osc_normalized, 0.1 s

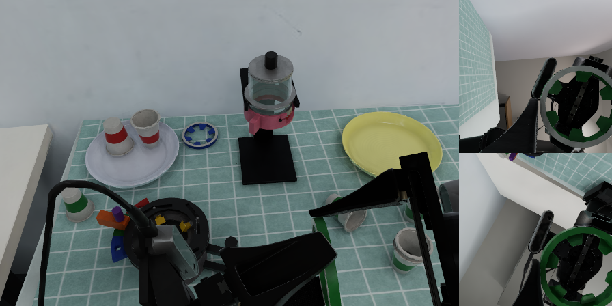R 159 -21 301, 13 89 -43, -87 -10 -48, 76. L 153 -2 299, 44 -88 17, -10 14 98, 84. Camera 17 49 586, 68 4 -73, 1 -100 -4

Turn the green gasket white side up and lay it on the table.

[0.000, 0.000, 0.000, 0.000, 0.000, 0.000, -0.39, 0.006, -0.013, 0.001, 0.000, 0.000, 0.000, -0.67]
